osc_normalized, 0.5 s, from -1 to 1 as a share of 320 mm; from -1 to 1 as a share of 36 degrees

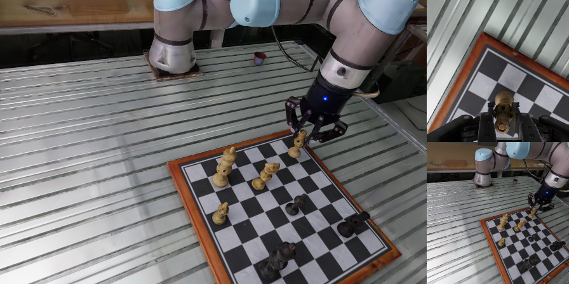R 477 139 92, 0 0 -100, 87 50 0, 25. Camera 722 -272 500, -55 39 -74, 42 89 16

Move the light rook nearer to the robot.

[0.001, -0.001, -0.066, 0.002, -0.005, 0.000, -0.16]
